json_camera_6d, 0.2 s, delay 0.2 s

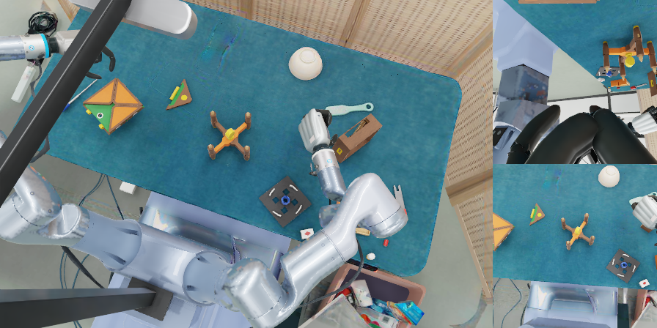R 223 -105 1109, 41 -6 91, -63 -74 23, 67, tips -26 80 132, -41 133 149, -39 76 93, -50 75 74, -64 75 60. L -382 -245 1066, 51 74 44, 74 -64 21, 29, tips 11 94 121, 34 115 148, 30 72 85, 43 78 70, 57 75 56. Camera 1224, 0 -30 -95
{"right": {"position": [0.223, -0.105, 1.109], "rotation": [-0.661, 0.670, 0.339, -0.630, -0.740, 0.233], "gripper": 0.067, "thumb": [-0.026, 0.080, 0.132], "index": [-0.041, 0.133, 0.149], "middle": [-0.039, 0.076, 0.093], "ring": [-0.050, 0.075, 0.074], "little": [-0.064, 0.075, 0.060]}, "left": {"position": [-0.382, -0.245, 1.066], "rotation": [-0.435, -0.223, 0.872, 0.743, -0.636, 0.208], "gripper": 0.029, "thumb": [0.011, 0.094, 0.121], "index": [0.034, 0.115, 0.148], "middle": [0.030, 0.072, 0.085], "ring": [0.043, 0.078, 0.070], "little": [0.057, 0.075, 0.056]}}

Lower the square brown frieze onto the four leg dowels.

{"right": {"position": [0.287, -0.102, 1.115], "rotation": [-0.634, 0.652, 0.416, -0.615, -0.751, 0.240], "gripper": 0.073, "thumb": [-0.026, 0.080, 0.131], "index": [-0.041, 0.133, 0.149], "middle": [-0.039, 0.076, 0.093], "ring": [-0.050, 0.075, 0.074], "little": [-0.064, 0.075, 0.060]}, "left": {"position": [-0.382, -0.245, 1.065], "rotation": [-0.436, -0.223, 0.872, 0.743, -0.636, 0.208], "gripper": 0.034, "thumb": [0.011, 0.094, 0.121], "index": [0.034, 0.115, 0.148], "middle": [0.030, 0.072, 0.085], "ring": [0.043, 0.079, 0.070], "little": [0.057, 0.075, 0.056]}}
